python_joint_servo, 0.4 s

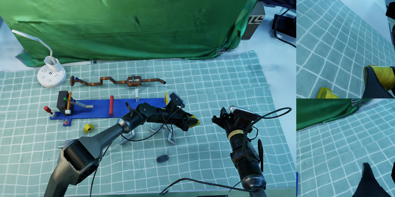R joints -9 65 -29 -51 -3 62, 332 -355 170, 85 -14 -51, -26 -95 -18, 32. L joints -48 129 -103 -80 38 63, 322 -227 129, 3 -91 -41, -80 -27 54, 22. Camera 48 -27 902, 43 -3 -90, -3 -100 2
right.servo_j([-0.154, 1.140, -0.505, -0.885, -0.061, 1.079])
right.gripper.move(0.032)
left.servo_j([-0.840, 2.258, -1.792, -1.399, 0.659, 1.103])
left.gripper.move(0.022)

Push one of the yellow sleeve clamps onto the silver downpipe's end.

right.servo_j([-0.071, 1.200, -0.490, -1.058, -0.553, 1.124])
right.gripper.move(0.052)
left.servo_j([-0.666, 2.136, -1.694, -1.448, 0.778, 0.646])
left.gripper.move(0.010)
